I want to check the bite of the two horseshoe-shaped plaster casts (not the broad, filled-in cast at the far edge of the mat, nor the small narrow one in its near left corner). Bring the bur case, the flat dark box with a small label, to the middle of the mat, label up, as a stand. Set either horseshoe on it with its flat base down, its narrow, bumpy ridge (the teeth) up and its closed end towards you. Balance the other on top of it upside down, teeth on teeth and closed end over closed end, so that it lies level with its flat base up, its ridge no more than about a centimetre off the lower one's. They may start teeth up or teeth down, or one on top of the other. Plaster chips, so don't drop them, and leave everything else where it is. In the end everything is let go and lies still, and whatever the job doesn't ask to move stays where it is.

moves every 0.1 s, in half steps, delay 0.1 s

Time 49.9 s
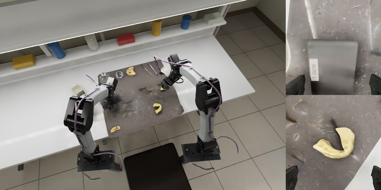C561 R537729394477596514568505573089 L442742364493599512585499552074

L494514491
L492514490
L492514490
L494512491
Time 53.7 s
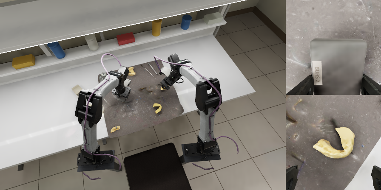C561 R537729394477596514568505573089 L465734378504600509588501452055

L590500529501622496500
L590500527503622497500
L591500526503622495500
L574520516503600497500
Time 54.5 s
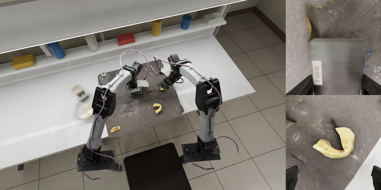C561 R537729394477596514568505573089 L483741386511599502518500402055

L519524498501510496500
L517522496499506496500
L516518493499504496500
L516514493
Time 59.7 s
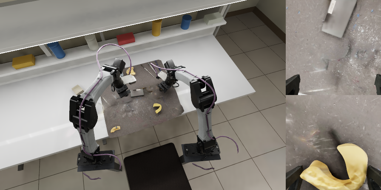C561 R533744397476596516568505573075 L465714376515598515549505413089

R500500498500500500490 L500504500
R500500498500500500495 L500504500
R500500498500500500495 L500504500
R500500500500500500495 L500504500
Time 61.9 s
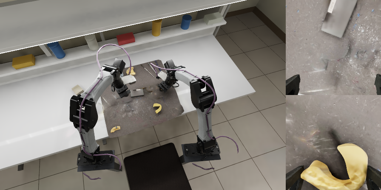C561 R533744397476596516568505573074 L465716375516598512553502415089

R497434495503494503500 L521474498471440465500
R491402494509490508500 L525466497464430460500
R474392488524474522500 L530464492456424458500
R455390488542458534500 L533464491448422456500
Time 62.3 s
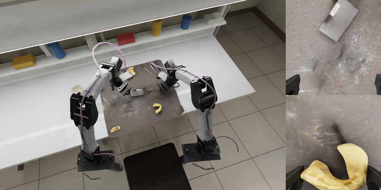C561 R533740395475596515566505575074 L466714376529596505575481436089

R444406484554444542500 L534466487444422457500
R435422488560438544500 L534464485439422458500
R429424497568436545500 L534462485435422461500
R426416503576434545500 L535460487433424461500
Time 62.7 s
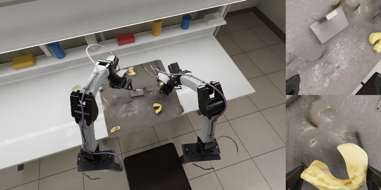C561 R528734387455586523546500589074 L470711376546589496586454476089

R423406506582434546500 L534460487430426463500
R421398506586432545500 L534460485428428464500
R421396504591432544500 L533458489426430466500
R425396498593434542500 L533456491423432467500
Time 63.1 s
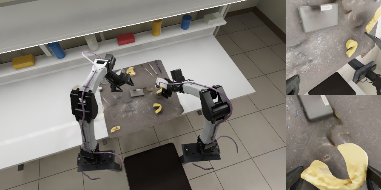C561 R520731384433568530521479595074 L473709375562577489577441523089

R426396494596434541500 L532456493419436466500
R428392491598436539500 L532454493417438468500
R431392489600436538500 L532454493415440467500
R434400484600438538500 L530452492413442469500
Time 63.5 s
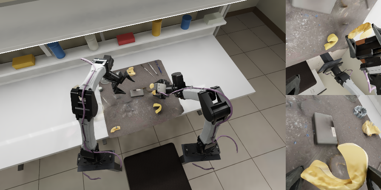C561 R511723382416545529501447585074 L476705375576563485555448565089

R437414478599440535500 L528456492414450469500
R441426471598442531500 L524464491418456472500
R444428467600444532500 L520472494433466478500
R448426466602446532500 L516478493449474481500
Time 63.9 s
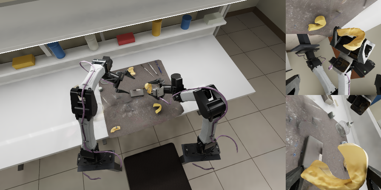C561 R502717379404522519492417556074 L479701375586548484533471590089

R454430468598452529500 L513480497466484487500
R459430471594456528500 L509482496480490490500
R467432481579466525500 L507478497487494493500
R476442487563474520500 L505480495491496494500
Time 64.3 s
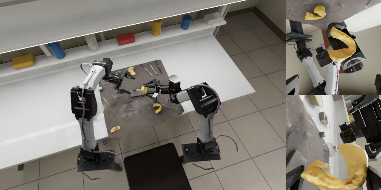C561 R496712374400507503494402520074 L480701375589543485526480595089

R487456493542484513500 L504482493493498494500
R493466496529490508500 L504482493493498494500
R496474501521494507500 L504484493495500495500
R495478503515496505500 L501486494
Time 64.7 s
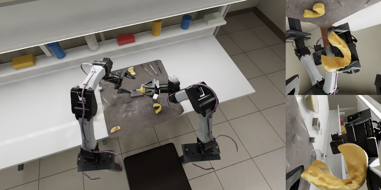C561 R495709373400503498496400507074 L481700375590541485525482595089

R495478505513496505500 L501490494
R495478505513496505500 L500492498
R497482505511498504500 L500492500
R498490502505498503500 L500494502
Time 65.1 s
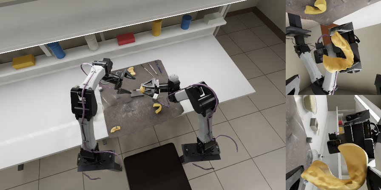C561 R494707373400502497498400502074 L481700374590540483524484596089

L500494502
L500496502
hold
hold
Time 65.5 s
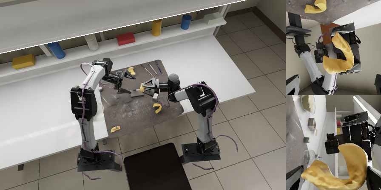C561 R494706373400501496499400501074 L481699374590540484525484596089

hold
L515502499502500500495
L529508498502500500495
L544512497502500500492
L551516490500500500495
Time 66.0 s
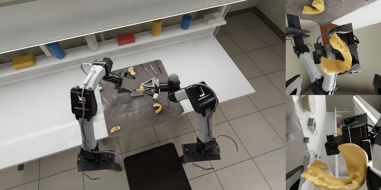C561 R494707373400501496499400501074 L483700375590540485524482595083

L549514492
L540512496
L531508500
L525508497
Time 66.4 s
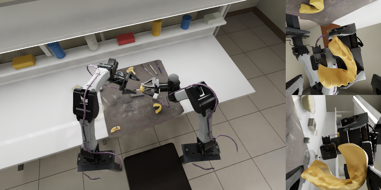C561 R494707373400501496499400502074 L489702374590540484525482595081

L526508495
L524508493
L520508494
L518508494
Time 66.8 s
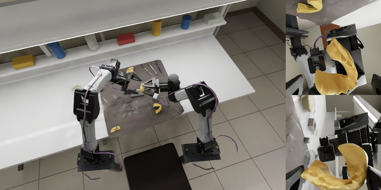C561 R494707373400501496499400502074 L491703373591539484524483596081

L518508494
L516506493502498502495
L512504492502498502495
L509502494502500502493
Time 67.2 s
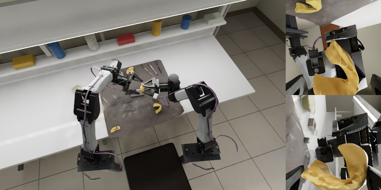C561 R494707373400501496499400502074 L493704373591539485524483596076

L507502495502500502495
L507506495
L507506495
L505506495
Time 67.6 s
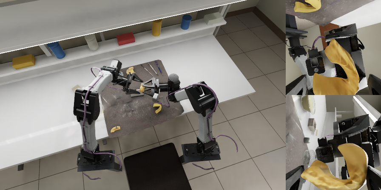C561 R494707373400501496499400502074 L493703373591539485524482596072

L503504497
L500502500500498502495
L500502502500498502495
L498502500500500502490
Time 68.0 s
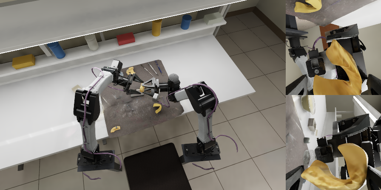C561 R494707373400501496499400502074 L494704373590540485523483596068

L500502500500500502490
L500502500500500500490
L500500500500500500490
L500500500500500500490
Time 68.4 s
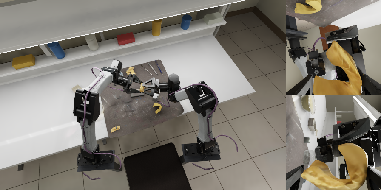C561 R494707373400501496499400502074 L494704373590540485523483596056

L500500500500500500490
L500500500500500500495
L500500500500500500495
L500500500500500500495
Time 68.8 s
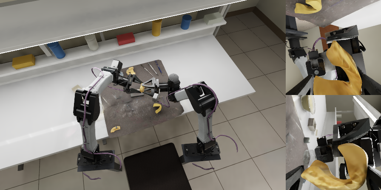C561 R494707373400501496499400502074 L494704373590540485523483596056

L500500500500500500505
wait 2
R500500502500500500515
R500500500500500500515
R500500500500500500510
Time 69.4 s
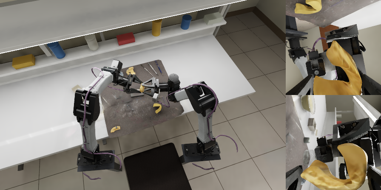C561 R494706373400501496499400501088 L494704373590541485523483596056

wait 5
R506502499
R512502501
R527502500
R543502501
R565502502 L500502500506504501500
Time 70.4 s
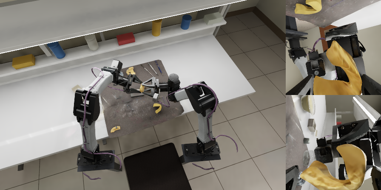C561 R495707373400501495499400502088 L494704373590541485523483596056

R581498505 L498504502514506503500
R582500497487510493500 L494514507535514508500
R574502487472516486500 L493522513554520514500
R556508477454524474500 L490530520576532518500
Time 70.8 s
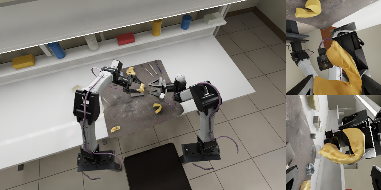C561 R507710374400504500496401511088 L493706373589544486528474592056

R539518480442530465500 L486534526591538524500
R532540482434534453500 L485538530598546527500
R533560480428536444500 L483544531600550530500
R536570475428532435500 L483542533602556532500
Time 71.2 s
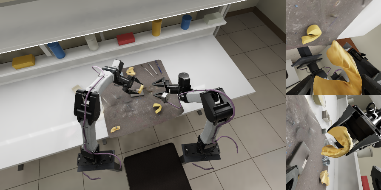C561 R512711371403523511483409537088 L491711374580559490549445568056

R534564473431526432500 L480540537601560534500
R536558467435518429500 L479538541601564536500
R539558459436514427500 L481536543600568538500
R541556452438508425500 L480536545598570539500
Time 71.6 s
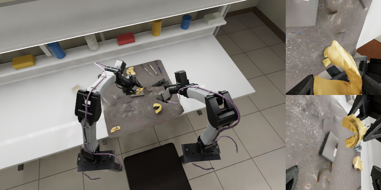C561 R514717371416554510464431563088 L489717376568573496572435524056

R544562446439504423500 L480536545596574541500
R547566443437500421500 L478538544591576544500
R552564439439496422500 L475540542586576547500
R552550439444492429500 L475540542581578550500
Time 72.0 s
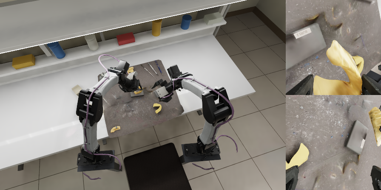C561 R516724369439579495447464577088 L487723380554584506582450472056

R552540439449488434500 L475538542579580552500
R547526443458490448500 L476540544573576550500
R542516448466490460500 L477548542565572549500
R537504453475494474500 L481548539548550535500
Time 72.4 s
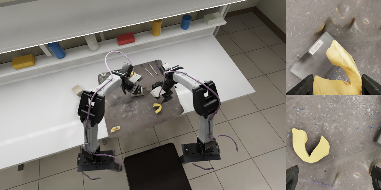C561 R520729366462590478438493578088 L485730382538591516571482432056

R528498463481496484500 L488546536534532524500
R521496470486496489500 L491540531522516513500
R516496475489496494500 L495536525514510509500
R513496478491496494500 L498532520511506506500
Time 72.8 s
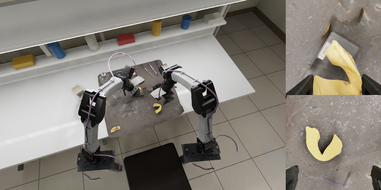C561 R522730364466591474438499578088 L483734384533592522563495422056

R513496478491496496500 L498528518507504506500
R510496482491498496500 L499528516505502505500
R507496487494498499500 L497526514503502505500
R503498495 L497526514503502505500
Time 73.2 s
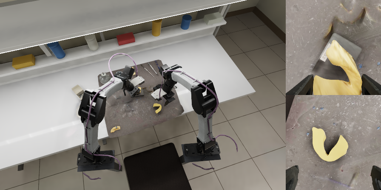C561 R523729362468590471436503577088 L483734385533591523562497422056

L497526512503502505500
L498522510
L498512508
L499504506
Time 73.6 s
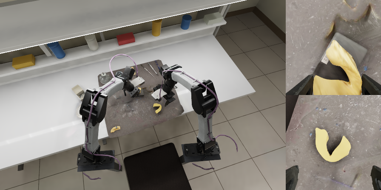C561 R523729361469590470436503577088 L483737386532592523562499421056

hold
hold
hold
hold
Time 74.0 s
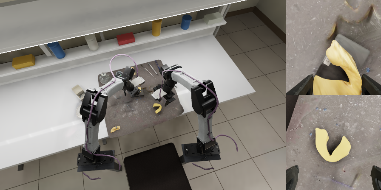C561 R523729361469590470436503577088 L483737386532592524562500421056

L502504498
L505508497500502500500
L505510497
L505512497
L505512497
L505510497
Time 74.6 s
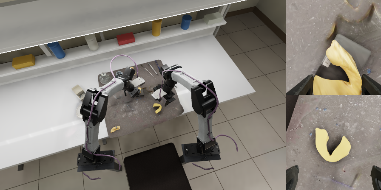C561 R523729361469590470436503577088 L483739386532592524561500421056

L503506497
L503504497
L503504497500500500520
L503504497500500500520
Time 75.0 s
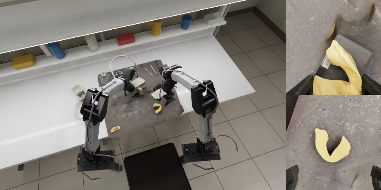C561 R523729361468590470436503577088 L484739386532591525561500421062

L501502496498500500513
hold
hold
hold
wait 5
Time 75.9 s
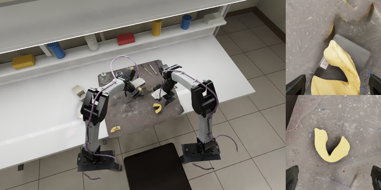C561 R523729361468590470436503577088 L484739386532592524561500421075

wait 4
L500494500
L500490498
L495476495
L490462492
